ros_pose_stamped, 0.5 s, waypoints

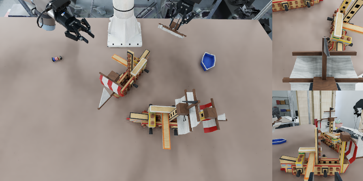R 277 -183 225, 55 76 -34, 81 -58 0, 43. L 218 270 252, 25 -27 -93, -42 -90 15, 41. Camera 803 7 704, -42 7 -91, 6 100 5
right_pose: {position: {x: 0.2769, y: -0.1827, z: 0.2247}, orientation: {x: -0.728, y: -0.375, z: -0.510, w: 0.262}}
right_gripper: {position: 0.0428}
left_pose: {position: {x: 0.2175, y: 0.2700, z: 0.2521}, orientation: {x: 0.962, y: -0.199, z: 0.151, w: 0.111}}
left_gripper: {position: 0.0413}

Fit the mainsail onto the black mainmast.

right_pose: {position: {x: 0.2770, y: -0.1827, z: 0.2248}, orientation: {x: -0.728, y: -0.375, z: -0.511, w: 0.262}}
right_gripper: {position: 0.0433}
left_pose: {position: {x: 0.3178, y: 0.1366, z: 0.3508}, orientation: {x: 0.858, y: -0.240, z: 0.420, w: 0.175}}
left_gripper: {position: 0.0009}
